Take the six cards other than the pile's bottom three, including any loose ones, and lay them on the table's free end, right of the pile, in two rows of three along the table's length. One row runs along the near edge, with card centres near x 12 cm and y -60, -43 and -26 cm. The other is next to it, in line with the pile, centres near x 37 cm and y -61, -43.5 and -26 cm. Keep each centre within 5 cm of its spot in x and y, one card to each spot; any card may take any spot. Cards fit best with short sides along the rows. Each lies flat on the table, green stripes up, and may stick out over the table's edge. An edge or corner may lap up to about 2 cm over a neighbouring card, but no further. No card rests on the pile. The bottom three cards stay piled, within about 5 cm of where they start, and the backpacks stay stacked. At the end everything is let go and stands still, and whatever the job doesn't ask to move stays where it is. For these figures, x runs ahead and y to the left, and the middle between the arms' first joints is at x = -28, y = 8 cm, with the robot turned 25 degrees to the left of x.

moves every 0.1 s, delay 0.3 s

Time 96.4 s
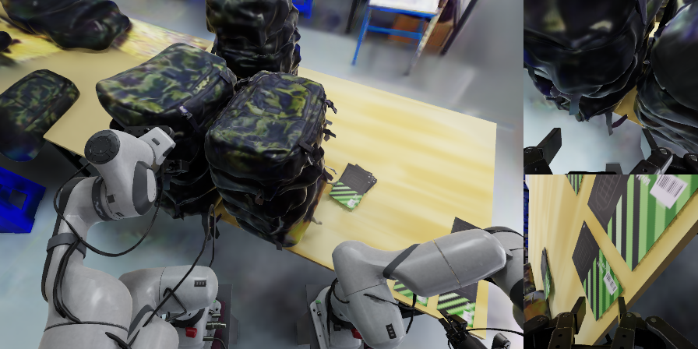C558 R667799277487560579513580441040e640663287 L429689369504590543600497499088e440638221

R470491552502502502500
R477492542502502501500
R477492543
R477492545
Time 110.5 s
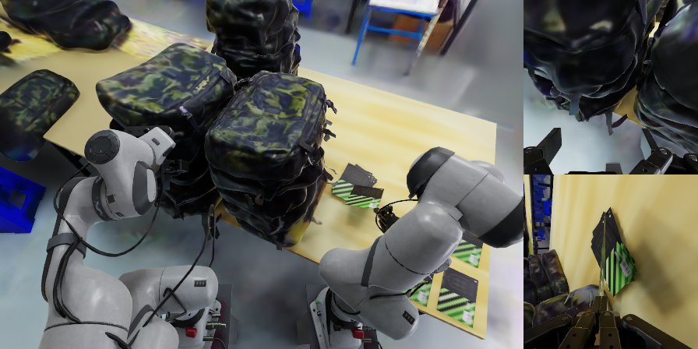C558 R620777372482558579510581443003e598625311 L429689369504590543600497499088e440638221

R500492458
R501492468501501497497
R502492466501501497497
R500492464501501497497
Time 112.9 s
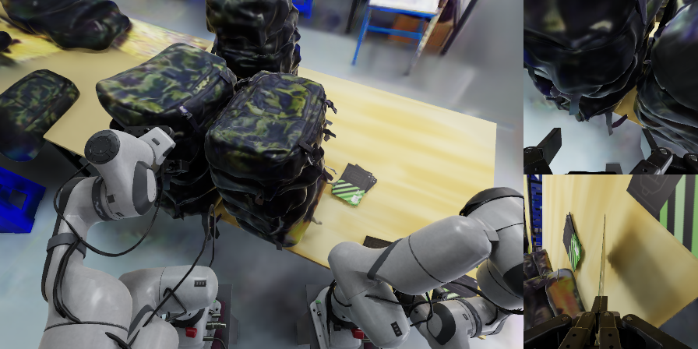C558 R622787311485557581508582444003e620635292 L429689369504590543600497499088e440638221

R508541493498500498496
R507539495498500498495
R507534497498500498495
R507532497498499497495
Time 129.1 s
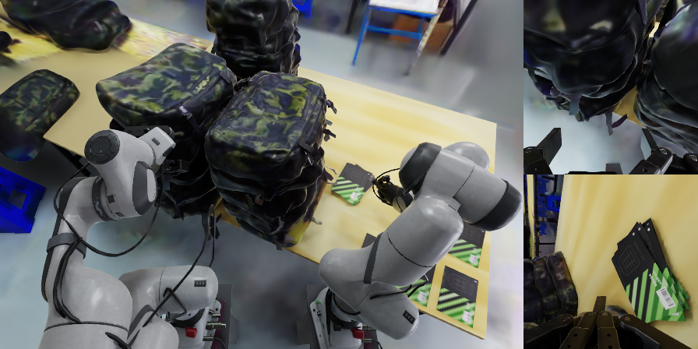C558 R624773406479557579514582444000e599631321 L429689369504590543600497499088e440638221

R495528552486512508500
R497528549486512507500
R499529549486512507500
R501530548486513507500
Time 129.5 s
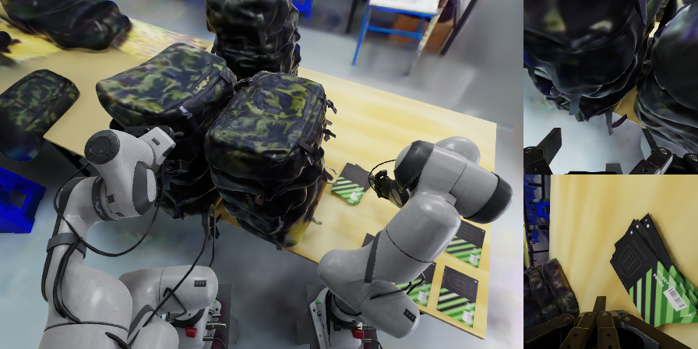C558 R622776415480562576504578437000e598634325 L429689369504590543600497499088e440638221

R501529547486512507500
R500529547486512507500
R500529549486512507500
R500528548486513507500
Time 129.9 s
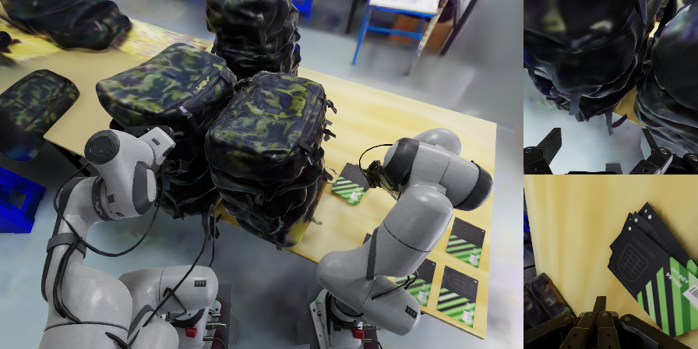C558 R620782428482570569490569428000e597640333 L429689369504590543600497499088e440638221

R500529549486513506500
R500528551487514506500
R500527550488513505500
R502528550488514505500
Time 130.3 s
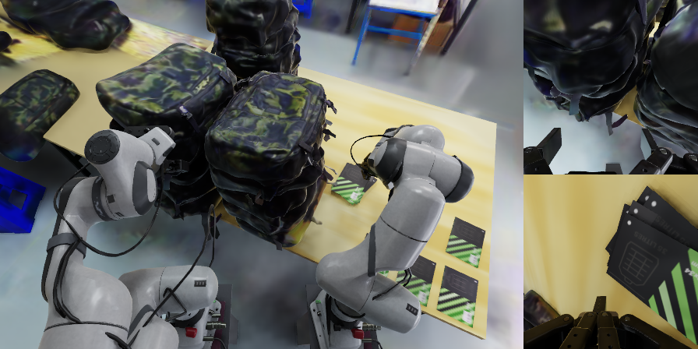C558 R618789439481577561478557421000e595649341 L429689369504590543600497499088e440638221

R503529550487514505500
R503522540491511504500
R502522535494508503500
R503522530496506503500
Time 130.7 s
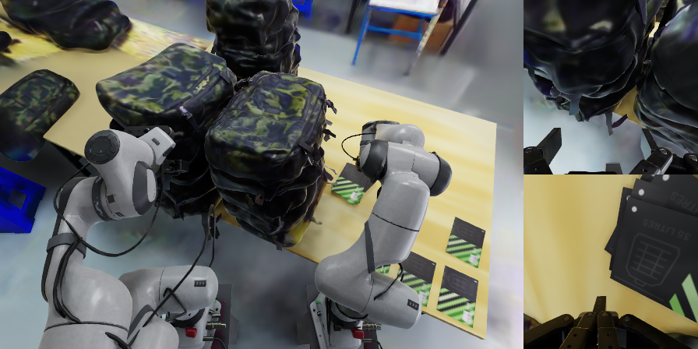C558 R616796451481584551464543417000e591659349 L429689369504590543600497499088e440638221

R505524527498504502500
R505525525
R504527523
R503529521
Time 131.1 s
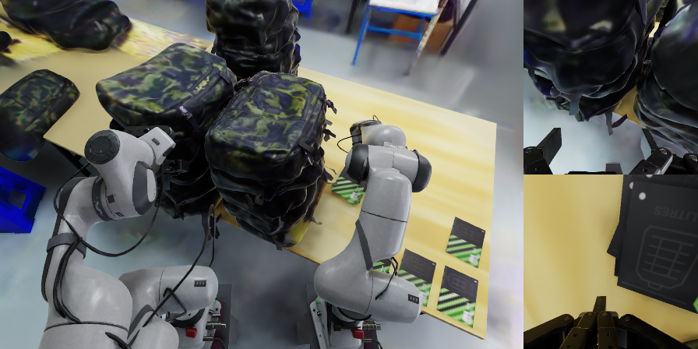C558 R616802459482587545456534417000e586668355 L429689369504590543600497499088e440638221

R502523517
R500518514
R498510510
R496504508
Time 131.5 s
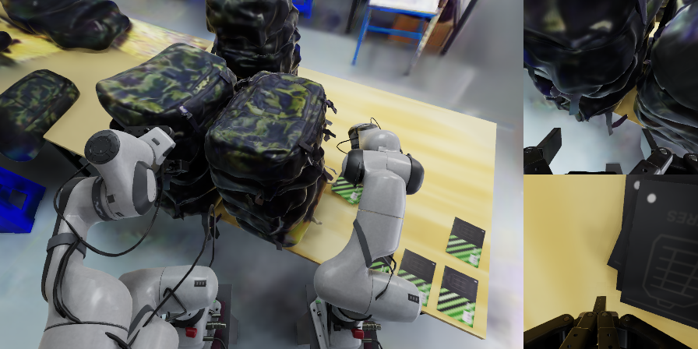C558 R617809461482588545455533417000e586676357 L429689369504590543600497499088e440638221

R494500504
R492498501
R490498498
R488498494
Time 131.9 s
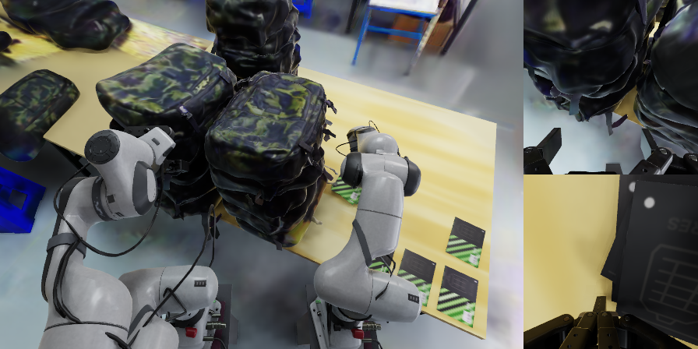C558 R617814461482588544455532417000e586680358 L429689369504590543600497499088e440638221

R487496492
R487494490
R487493488
R487493487
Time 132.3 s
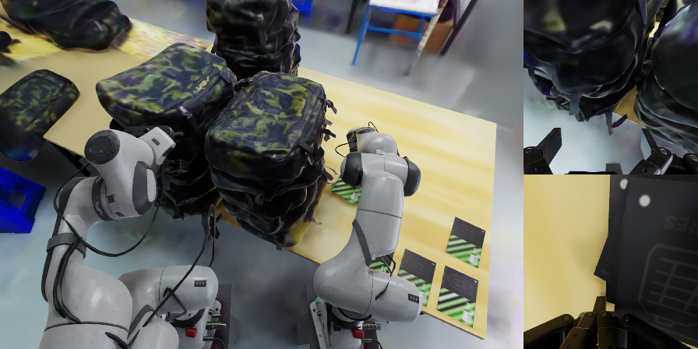C558 R616815460481588544455532417000e586680358 L429689369504590543600497499088e440638221

R487493486
R487493485
R487493485
R487493485
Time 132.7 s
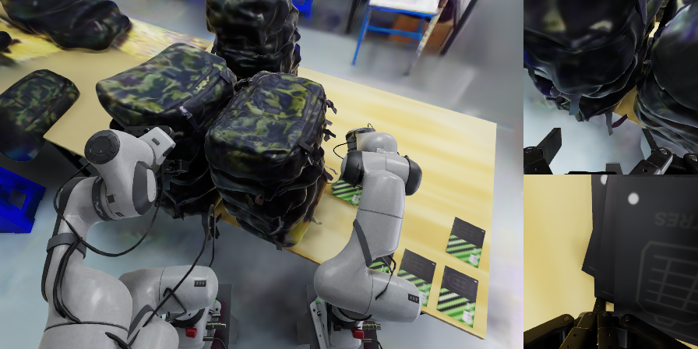C558 R613815457481588544455532417000e586678357 L429689369504590543600497499088e440638221

R487492485
R488492485
R489490487
R491487490e506482493
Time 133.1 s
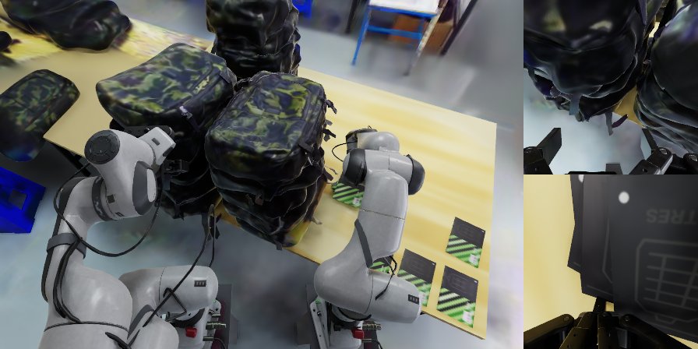C558 R611815453481588545455533417000e586675357 L429689369504590543600497499088e440638221

R495476492e504475491
R497466493
R500453487
R501445479
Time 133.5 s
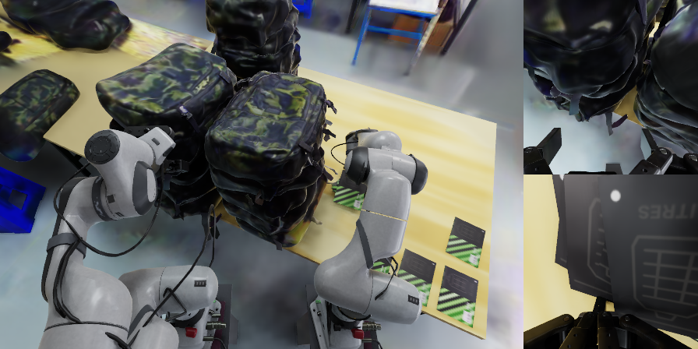C558 R609814450481588544455532417000e587671356 L429689369504590543600497499088e440638221

R502440466
R502438456
R499453462
R494468473
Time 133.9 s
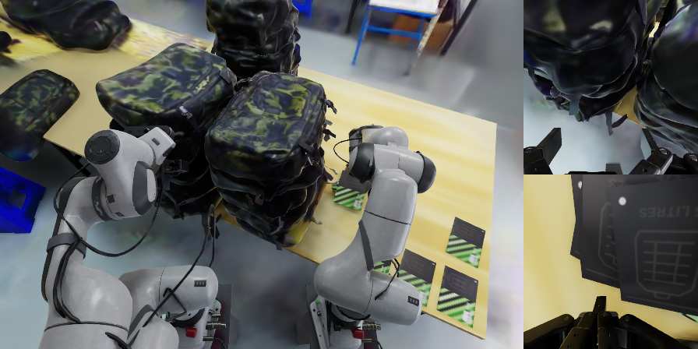C558 R611805448482587545454533418000e587663352 L429689369504590543600497499088e440638221

R490482485
R488491493
R489494497
R493494500
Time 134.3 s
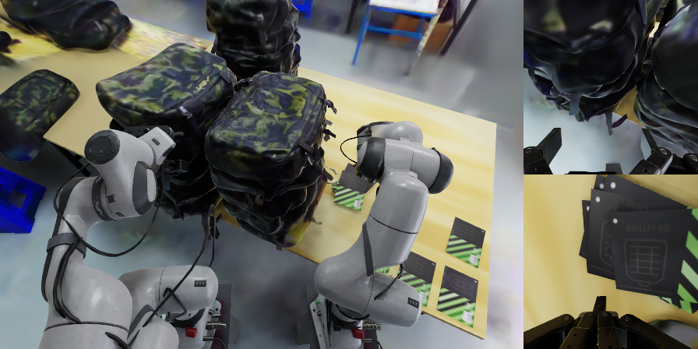C558 R614793439483588545454533418000e588651346 L429689369504590543600497499088e440638221

R498494501
R502495501
R503497501
R503500500
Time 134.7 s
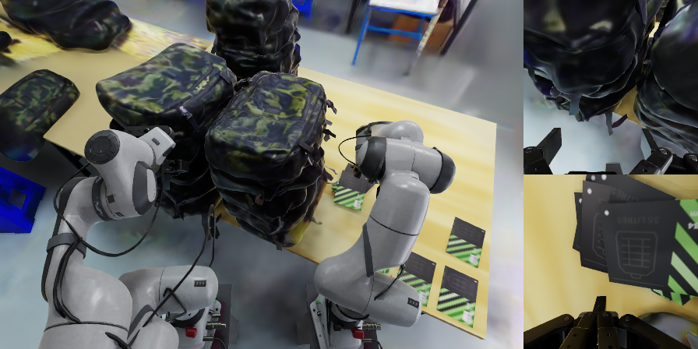C558 R611792437482587545455533417000e587649345 L429689369504590543600497499088e440638221

R501501500
hold
hold
hold
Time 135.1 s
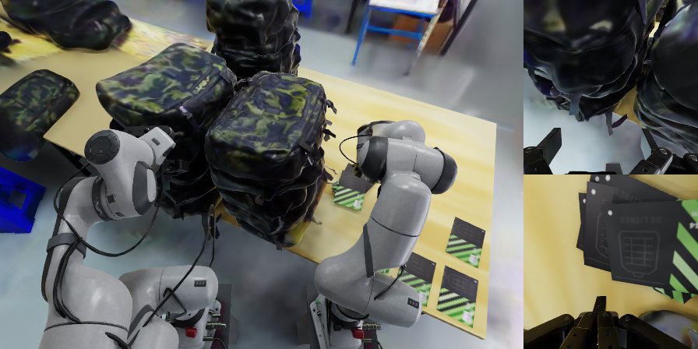C558 R611791437482587546455534417000e588648344 L429689369504590543600497499088e440638221

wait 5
R501502495502499498540
R502503488503497497540
R503505476507494494538
R504506466509492493529
R505505457512490491520
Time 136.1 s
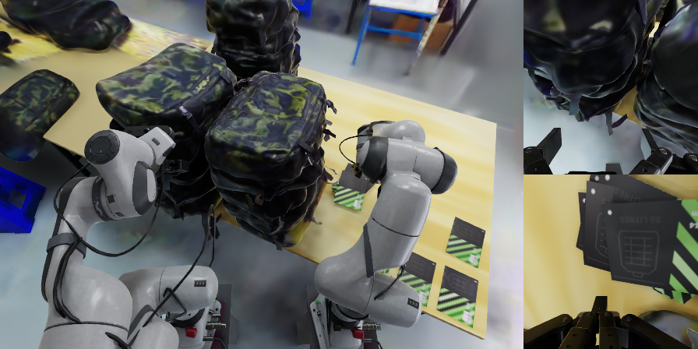C558 R611791437482587547456535418007e588648344 L429689369504590543600497499088e440638221

R507503452513488489511
R505499458512489491500
R503497460513488491500
R503496459514488490500
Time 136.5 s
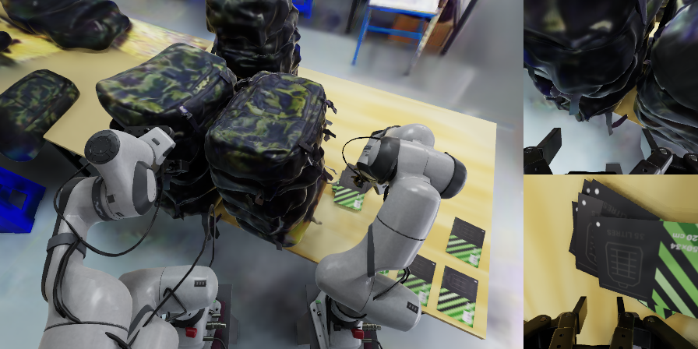C558 R612795427485584553464545418039e593647341 L429689369504590543600497499088e440638221

R502495462513489491500
R503496459514489491500
R503496458515488490500
R504496461514489491500
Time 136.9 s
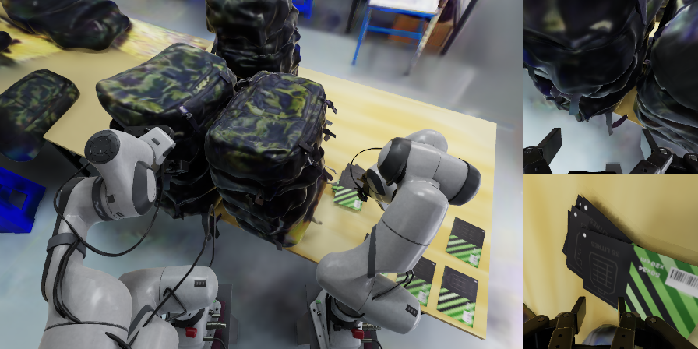C558 R614797415486578561477557421040e597644337 L429689369504590543600497499088e440638221

R505497458514490491500
R504496457514489490500
R504496462513490491500
R502499464513490491500
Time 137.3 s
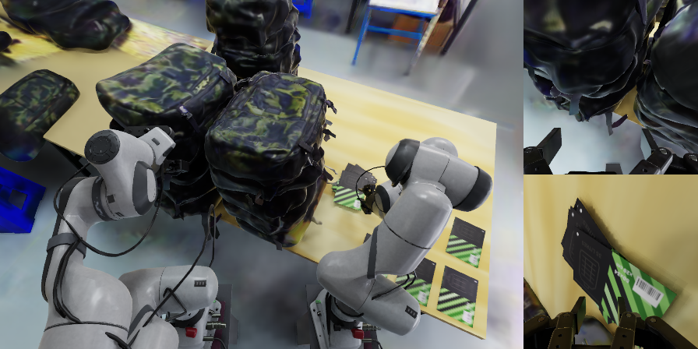C558 R615799402485571569492569428040e600643334 L429689369504590543600497499088e440638221

R501503467514489491500
R498512478511490494500
R497521487507493497500
R496519495504495499500
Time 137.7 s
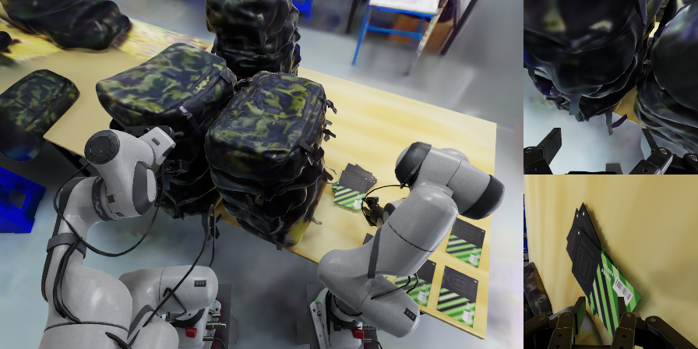C558 R617799391485563576505577437040e605643331 L429689369504590543600497499088e440638221

R495519503502496500500
R498517508502496501500
R500517510502497501500
R499516510501497501500
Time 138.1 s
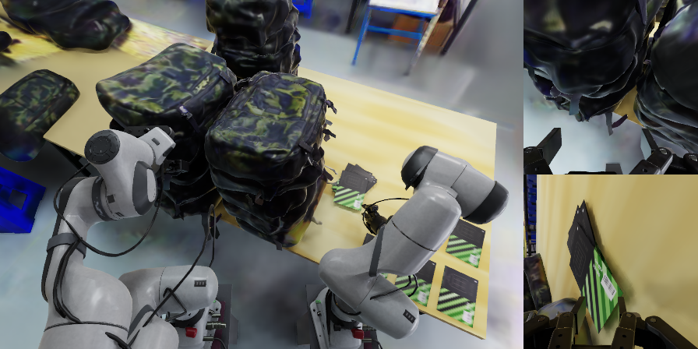C558 R617803386484559579512581442040e610647330 L429689369504590543600497499088e440638221

R498516508
R497515508
R498513506
R498513506
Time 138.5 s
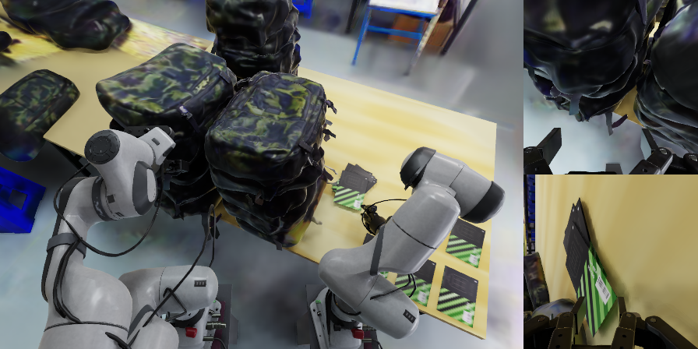C558 R617806387483558580512581443040e611650332 L429689369504590543600497499088e440638221

R499513506
R499511505
R499509505
R499506505
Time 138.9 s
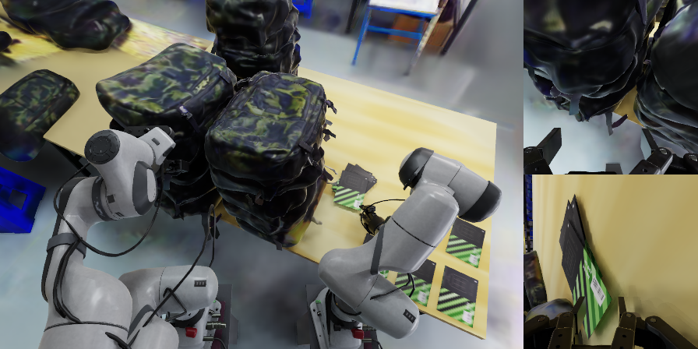C558 R616809388482559579512581443040e611653334 L429689369504590543600497499088e440638221

R499505505
R500504504
R500504503
R500504501
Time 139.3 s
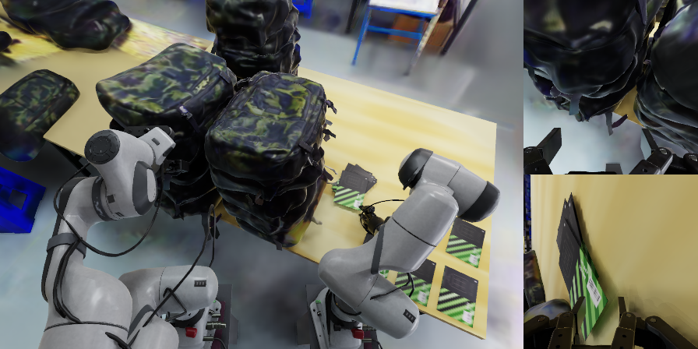C558 R616810388482558579513581443040e612654334 L429689369504590543600497499088e440638221

R500502500
hold
hold
R501499499
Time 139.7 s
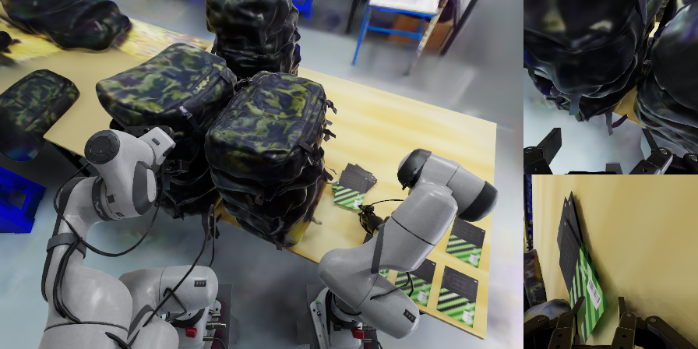C558 R616811389481558580513582444040e612655335 L429689369504590543600497499088e440638221

hold
hold
hold
hold
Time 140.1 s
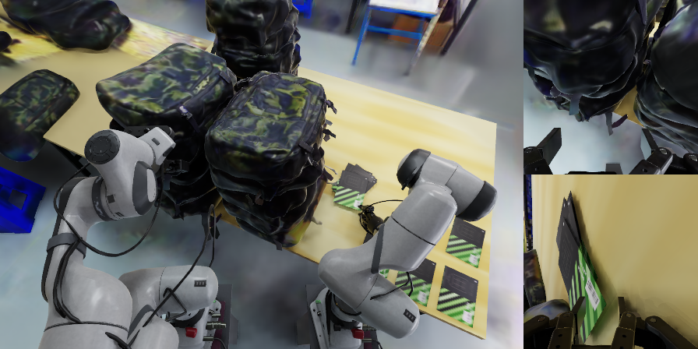C558 R616812389481558580513582444040e612656335 L429689369504590543600497499088e440638221

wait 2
R500499501
R499499503
R499500505
R499500507
R499500508
R499501508
R499501508
R499502508
R499502506
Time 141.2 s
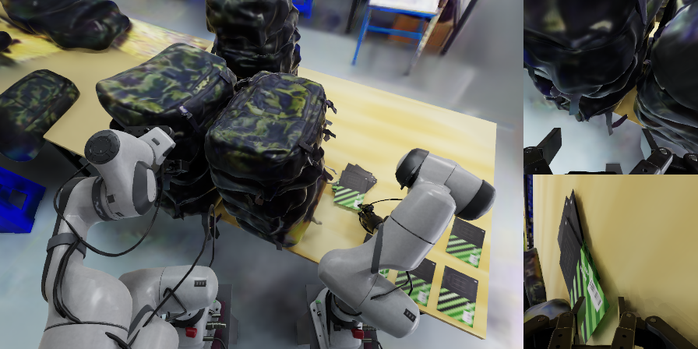C558 R616811391481557580514582444040e611656336 L429689369504590543600497499088e440638221

R500502505
R500503503
R500503502
R500503502
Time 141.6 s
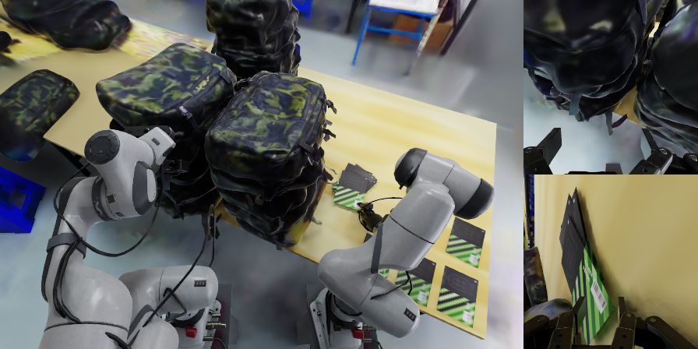C558 R615811392480557580514582445040e611656336 L429689369504590543600497499088e440638221

R500503502
R500503502
R500503501
R501503500
R501503500
R502502499
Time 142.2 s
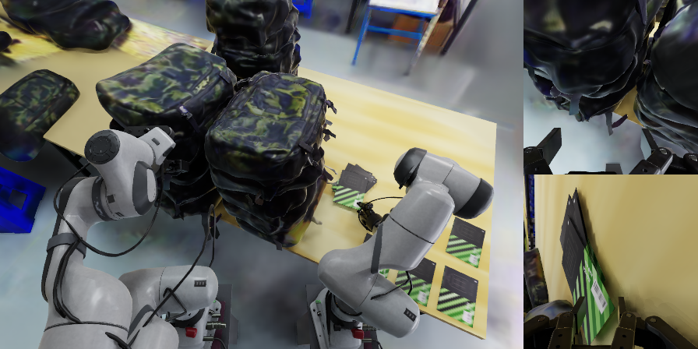C558 R615811393481557580513582445040e610656337 L429689369504590543600497499088e440638221

hold
hold
hold
hold
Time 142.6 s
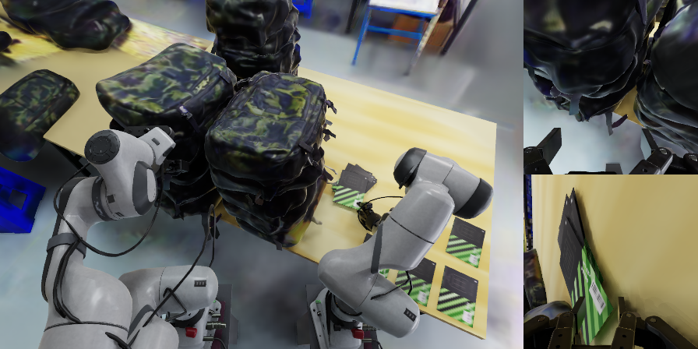C558 R615812393481558579513582444040e610656337 L429689369504590543600497499088e440638221

R501499498501500500460
R501498497501500500460
R504496497501498500463
R506494497501496500472
R513490499501491500482
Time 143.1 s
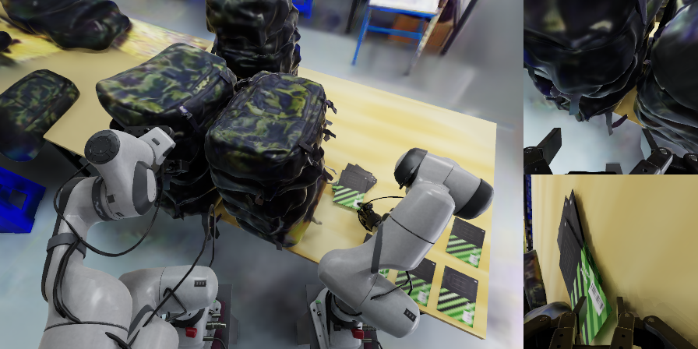C558 R615812393482558580512582444032e611656336 L429689369504590543600497499088e440638221

R519487500500487500490
R524479503500485500490
R526472506500485500491
R520460510500487500491
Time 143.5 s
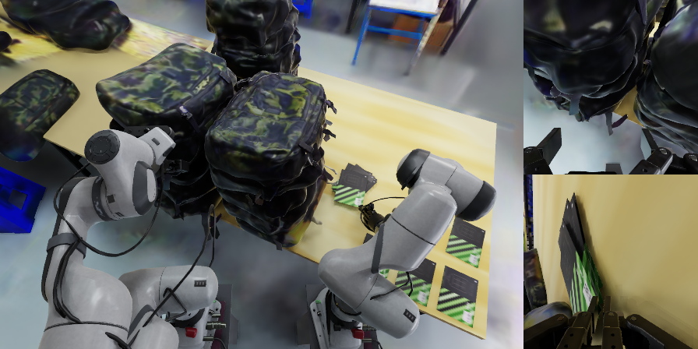C558 R618811393479557579514582445010e612656335 L429689369504590543600497499088e440638221

R512450512500490500491
R501439514499493500492
R492431515499495500493
R486425510498497501494
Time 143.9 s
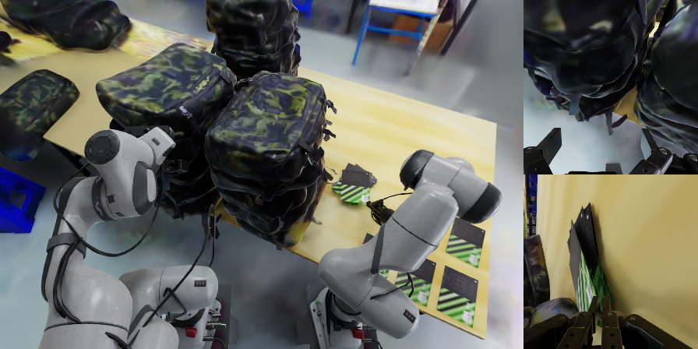C558 R627803396468557576522582448008e612652333 L429689369504590543600497499088e440638221

R483421504498497501495
R483441496498497501500
R485461491
R486480488
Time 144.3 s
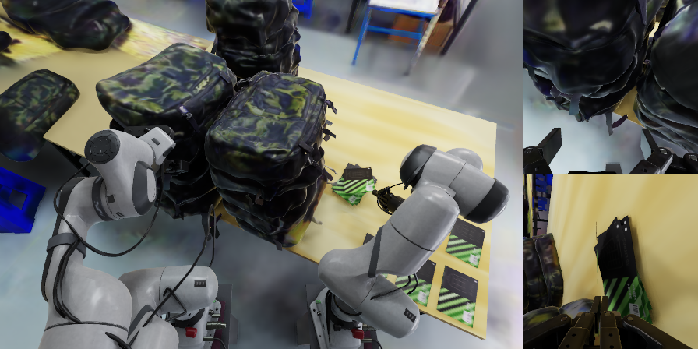C558 R628788403467556576523583449004e607643329 L429689369504590543600497499088e440638221

R487492488
R488496489498498501497
R489495491
R491493495
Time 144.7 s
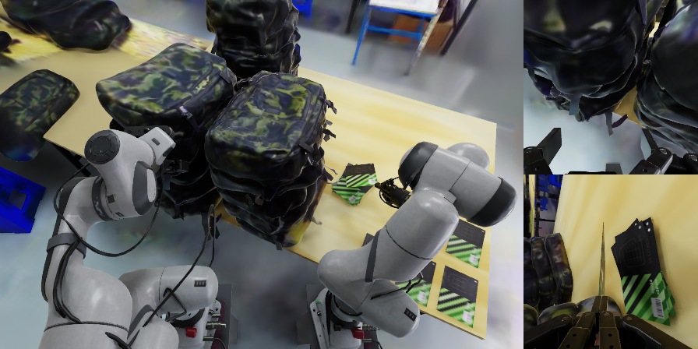C558 R627777403467557576524582449003e601635324 L429689369504590543600497499088e440638221

R494492498
R496493500
R499496500
hold
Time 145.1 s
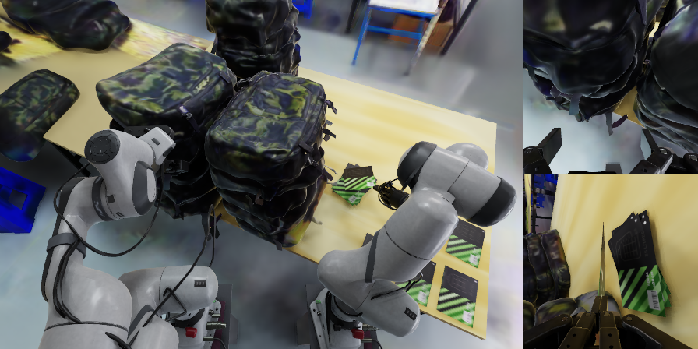C558 R625777401466558574524582448003e600634324 L429689369504590543600497499088e440638221

hold
hold
hold
hold
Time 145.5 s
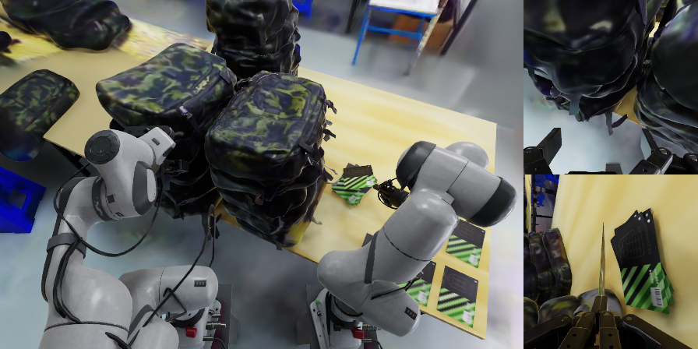C558 R624775401466558574524582448003e599632323 L429689369504590543600497499088e440638221

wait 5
R507501496
R513501491501502501497
R525501482501504500497
R534500475501505500497
R530500477501504500497
R532499476501505500497
R532499476501505500497
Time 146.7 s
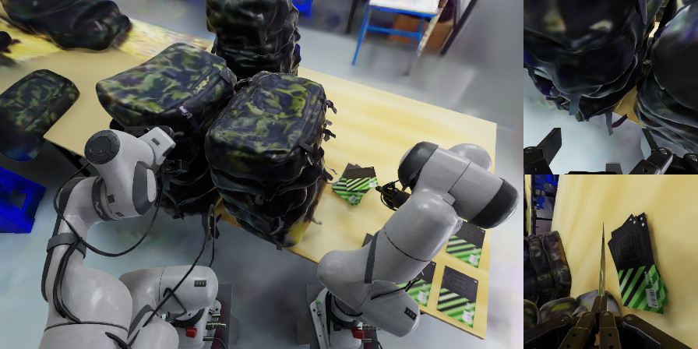C558 R628775398467558575523582447003e600632322 L429689369504590543600497499088e440638221

R535500474500505500497
R528500480500504500497
R530500480501504500497
R532500479501504501497
